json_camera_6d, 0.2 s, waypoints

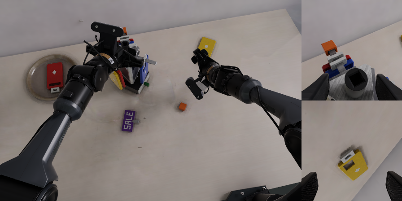R 190 -122 783, -4 -32 95, -62 -73 -28, 80. L -81 -161 663, 27 -51 82, 95 29 -13, 56. Camera 764, 0 -38 -92
{"right": {"position": [0.190, -0.122, 0.783], "rotation": [-0.784, 0.597, 0.169, -0.619, -0.734, -0.278], "gripper": 0.080}, "left": {"position": [-0.081, -0.161, 0.663], "rotation": [0.176, -0.810, -0.559, 0.948, 0.293, -0.127], "gripper": 0.056}}

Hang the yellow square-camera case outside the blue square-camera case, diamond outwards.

{"right": {"position": [0.200, -0.149, 0.810], "rotation": [-0.550, 0.771, 0.320, -0.824, -0.564, -0.056], "gripper": 0.081}, "left": {"position": [-0.076, -0.162, 0.662], "rotation": [0.186, -0.798, -0.574, 0.944, 0.308, -0.122], "gripper": 0.055}}
